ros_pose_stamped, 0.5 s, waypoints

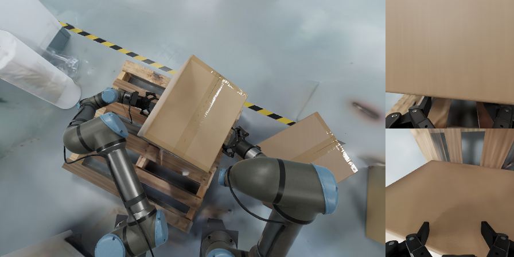R 516 -188 292, 55 62 -56, -84 45 -31, 88. L 676 210 120, -11 -96 -25, -98 15 -11, 88. Camera 302 -106 1326, 21 8 -97, 12 -99 -6
right_pose: {position: {x: 0.5156, y: -0.1883, z: 0.2916}, orientation: {x: -0.513, y: 0.718, z: 0.108, w: 0.458}}
right_gripper: {position: 0.0876}
left_pose: {position: {x: 0.6757, y: 0.2098, z: 0.1201}, orientation: {x: 0.489, y: -0.620, z: 0.434, w: 0.434}}
left_gripper: {position: 0.0875}

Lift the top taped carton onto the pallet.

right_pose: {position: {x: 0.5166, y: -0.1864, z: 0.3003}, orientation: {x: -0.515, y: 0.732, z: 0.095, w: 0.435}}
left_pose: {position: {x: 0.6746, y: 0.2141, z: 0.1078}, orientation: {x: 0.490, y: -0.615, z: 0.433, w: 0.441}}
left_gripper: {position: 0.0876}
